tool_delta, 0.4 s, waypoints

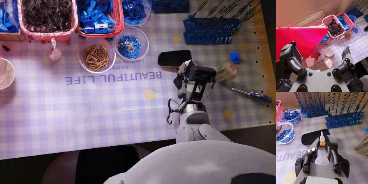R 364 792 240, 3 28 96, 100 5 -4, 17. L -249 498 204, 29 57 77, 93 2 -36, 121. Camera 846, 25 95 18, 97 -25 0

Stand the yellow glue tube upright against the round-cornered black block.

R495500501500500500493
